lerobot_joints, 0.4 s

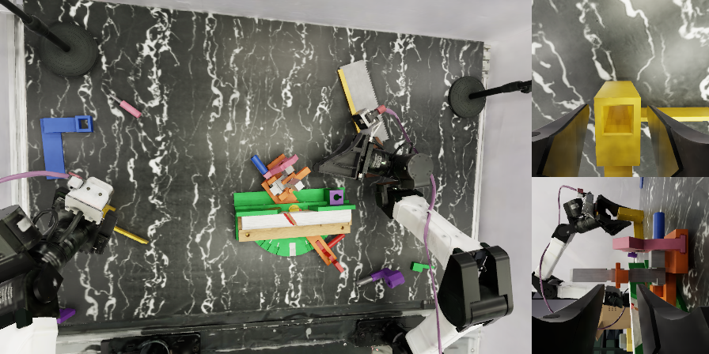R joints 8 140 74 65 -69 89, 446 -63 84, 20 98 -1, 1 -1 -100, 32. L joints 24 97 65 -39 23 48, 335 408 60, 43 -24 -87, -47 -88 1, 55. Camera 458 179 723, -6 -18 -98, 2 -98 18
{"right_j1.pos": 8.4, "right_j2.pos": 139.5, "right_j3.pos": 73.6, "right_j4.pos": 64.9, "right_j5.pos": -69.3, "right_j6.pos": 88.5, "right_grip.pos": 35, "left_j1.pos": 24.1, "left_j2.pos": 97.0, "left_j3.pos": 65.0, "left_j4.pos": -39.3, "left_j5.pos": 22.6, "left_j6.pos": 48.5, "left_grip.pos": 60}

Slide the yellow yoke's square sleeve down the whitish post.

{"right_j1.pos": 8.4, "right_j2.pos": 139.5, "right_j3.pos": 73.6, "right_j4.pos": 64.9, "right_j5.pos": -69.3, "right_j6.pos": 88.5, "right_grip.pos": 35, "left_j1.pos": 22.9, "left_j2.pos": 98.7, "left_j3.pos": 64.8, "left_j4.pos": -37.0, "left_j5.pos": 21.5, "left_j6.pos": 47.2, "left_grip.pos": 61}
